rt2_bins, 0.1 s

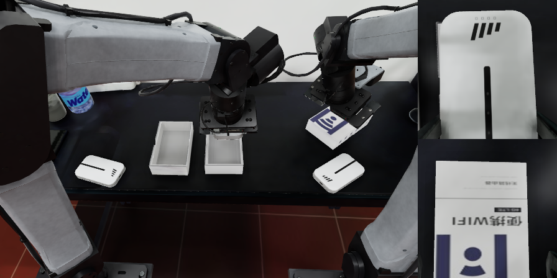R 377 -284 69, 28 -39 -88, -79 -61 2, 97. L 291 -14 101, 36 -1 -93, 2 -100 2, 63. Camera -94 -8 519, 65 6 -76, 4 -100 -4

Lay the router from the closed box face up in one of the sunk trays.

0 129 127 124 128 128 128 1 127 129 123 128 132 128 108
